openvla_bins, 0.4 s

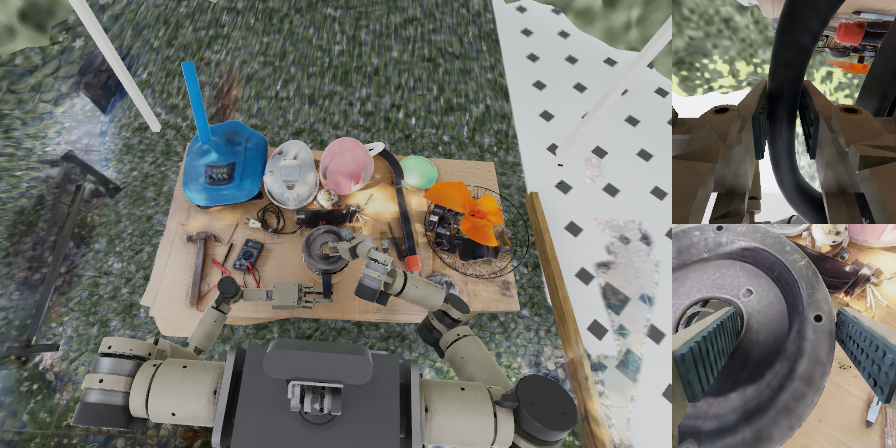R 13 53 1207, -31 -9 95, 87 -42 25, 60. L -25 240 1237, 100 3 7, -1 -84 54, 17. Camera 1326, 1 -45 -89

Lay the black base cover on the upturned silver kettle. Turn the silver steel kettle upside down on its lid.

129 130 131 128 128 128 66 128 128 128 128 128 128 0
